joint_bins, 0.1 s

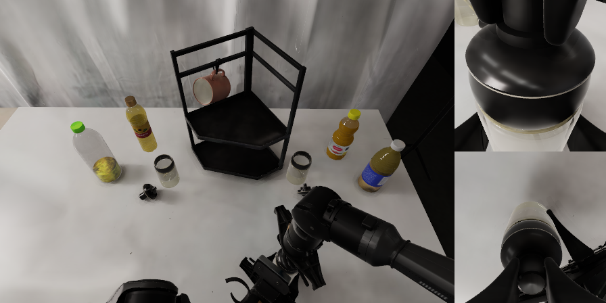R joints 48 83 -57 0 67 113, 177 -115 132, 0 2 -100, -92 -39 0, 22. L joints -88 122 -46 -55 -57 15, 175 -113 40, 71 -57 -41, -63 -78 0, 62. Camera 2 1 717, 62 5 -79, 5 -100 -3

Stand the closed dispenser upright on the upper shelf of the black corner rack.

129 129 128 127 127 129 98 128 128 128 128 128 129 55
